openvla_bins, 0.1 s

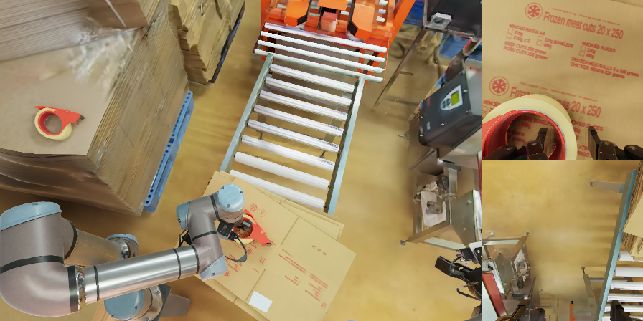R 575 280 819, 15 -1 99, -94 -29 14, 88. L -32 237 1127, -1 44 90, -93 -34 16, 48. Camera 2126, 0 -44 -90

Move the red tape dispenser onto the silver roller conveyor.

128 128 128 128 128 128 255 128 128 128 128 129 128 22
